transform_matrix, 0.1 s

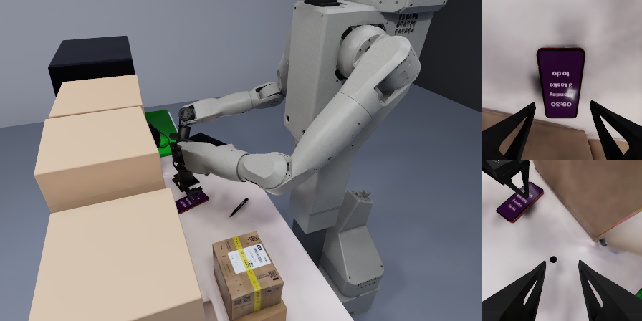R 517 -406 82, 37 52 -77, 81 -58 -1, 54. L 525 -159 47, 0 0 -100, -31 95 0, 89. Camera 642 845 900, -27 -78 -56, -94 33 0
right matrix: 0.452 0.813 0.366 0.517 0.626 -0.582 0.519 -0.406 0.635 -0.006 -0.772 0.082; gripper: 0.054
left matrix: -0.950 -0.313 -0.003 0.525 -0.313 0.950 0.001 -0.159 0.003 0.002 -1.000 0.047; gripper: 0.089

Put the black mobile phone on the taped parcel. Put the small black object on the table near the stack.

right matrix: 0.397 0.864 0.309 0.506 0.678 -0.503 0.536 -0.396 0.619 -0.004 -0.786 0.078; gripper: 0.055
left gripper: 0.090
